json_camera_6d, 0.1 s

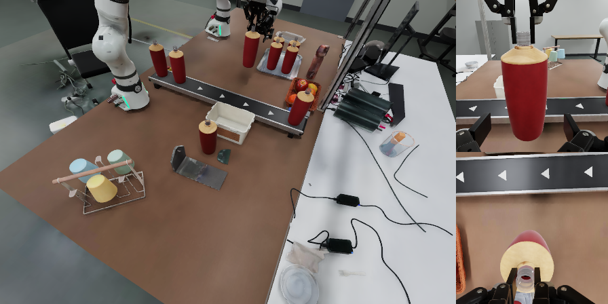R 133 -639 974, -6 59 81, -90 -38 20, 24. L 162 -653 1098, -45 83 -32, -89 -39 23, 88. Camera 772, 6 -59 -81
{"right": {"position": [0.133, -0.639, 0.974], "rotation": [-0.425, 0.715, -0.556, -0.903, -0.379, 0.204], "gripper": 0.024}, "left": {"position": [0.162, -0.653, 1.098], "rotation": [-0.066, -0.391, -0.918, -0.890, -0.393, 0.231], "gripper": 0.088}}

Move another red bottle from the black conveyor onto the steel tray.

{"right": {"position": [0.133, -0.638, 0.972], "rotation": [-0.425, 0.716, -0.555, -0.903, -0.377, 0.205], "gripper": 0.000}, "left": {"position": [0.149, -0.622, 1.076], "rotation": [-0.050, -0.381, -0.923, -0.904, -0.375, 0.204], "gripper": 0.088}}
